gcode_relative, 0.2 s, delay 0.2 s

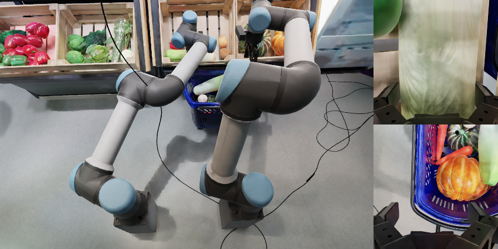R 596 -323 587, -14 0 -99, 99 0 -14, 84. L 882 -48 401, 17 1 -99, -99 1 -17, 85. Camera -200 4 1271, 54 -1 -84, -4 -100 -1

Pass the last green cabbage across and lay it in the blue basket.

T1 G91 G1 X0.0 Y0.0 Z0.0 A0.0 B0.0 C0.0 S85.0
T2 G91 G1 X0.0 Y-0.2 Z1.6 A0.0 B0.0 C0.4 S44.6
